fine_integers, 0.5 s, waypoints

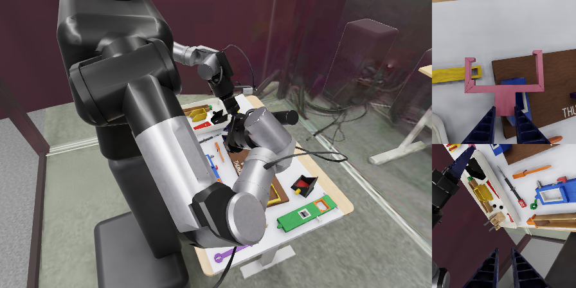R 244 -47 229, 0 75 -66, -49 -57 -65, 17. L 387 117 94, 35 -35 -87, -24 -93 28, 23. Camera -19 -605 821, 26 64 -72, 92 -38 0
24415,-4731,22855,-22302,5846,2653,1677,38748,11692,9355,27402,-2560,5585,2313

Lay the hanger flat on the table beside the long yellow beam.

24422,-4703,22859,-22285,5861,2666,1644,44226,15069,5405,28951,-2511,7072,0
